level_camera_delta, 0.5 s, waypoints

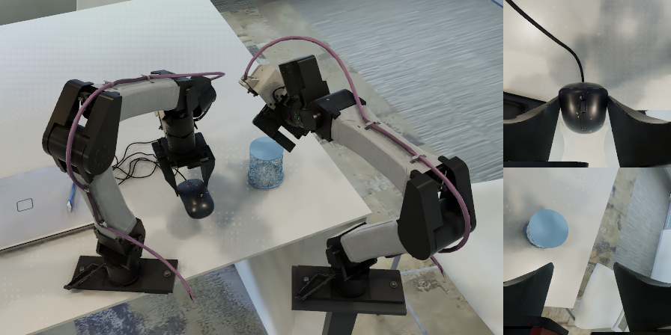R 90 724 849, -25 59 77, 60 -53 60, 86. L -135 852 780, -2 100 4, 93 0 38, 63. Camera 938, 0 71 70, 100 0 0

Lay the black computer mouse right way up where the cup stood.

R475468504545471477501 L520421562544478450459
